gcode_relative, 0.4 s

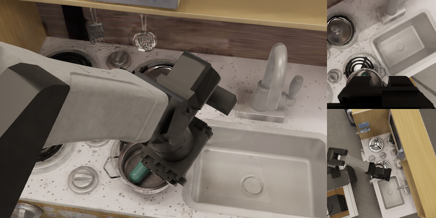R 301 -163 44, 30 -17 -94, -48 -88 0, 8. Camera 2 -198 645, 59 9 -80, 15 -99 0

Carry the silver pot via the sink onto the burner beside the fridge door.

G91 G1 X-3.9 Y-12.7 Z32.7 A0.3 B0.3 C-0.5 S0.0
